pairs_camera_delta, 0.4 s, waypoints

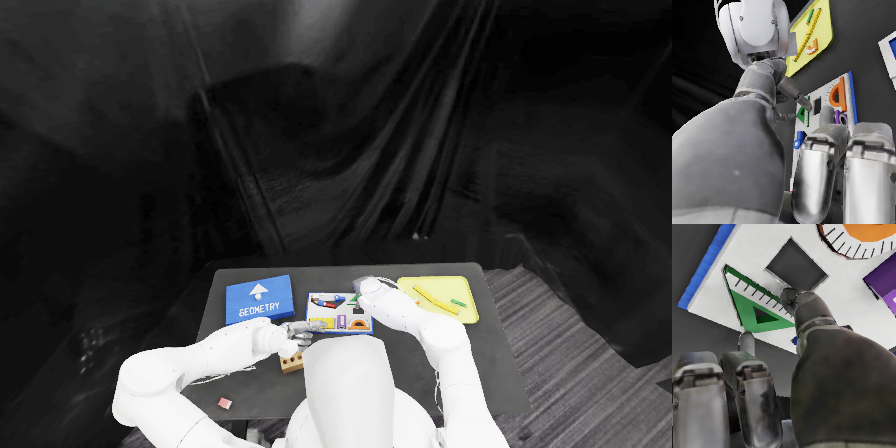R 93 307 1332, 1 67 74, -4 74 -67, 45, tips -49 -69 201, -47 -122 200, -22 -77 99, -3 -78 93, 16 -85 82. L -43 351 1083, 99 4 14, -14 57 81, 53, tips -55 62 200, -54 124 199, -28 75 100, -8 77 94, 9 86 86. Camera 1231, -3 -66 -75

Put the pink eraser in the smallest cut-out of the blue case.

R: position x=+1 y=-9 z=-12 rotation rx=-0.1 ry=+0.1 rz=+0.0 grip=+4 thumb thumb_x=+0 thumb_y=+0 thumb_z=+0 index index_x=+0 index_y=-1 index_z=+0 | L: position x=-70 y=+28 z=-7 rotation rx=+10.3 ry=+1.4 rz=+14.9 grip=-20 thumb thumb_x=+5 thumb_y=+10 thumb_z=-2 index index_x=+4 index_y=-11 index_z=-2 ring ring_x=+0 ring_y=+0 ring_z=+0
